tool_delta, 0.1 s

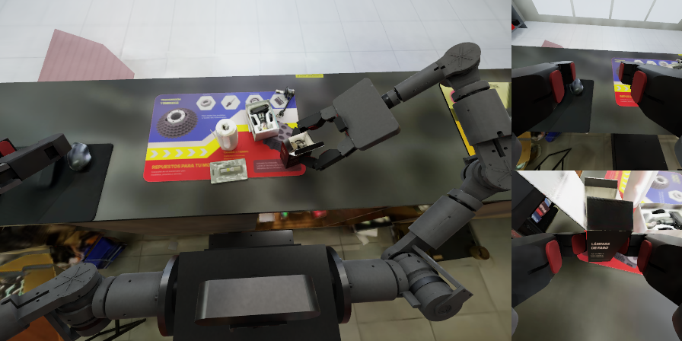R 166 642 309, -69 70 -20, -28 1 96, 28. L -508 431 223, -4 60 80, 100 0 4, 106. Base. Camera 704, 2 93 36, 100 -2 0

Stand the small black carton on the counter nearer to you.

R518471512498500502490 L500500500500500500500 B500500500
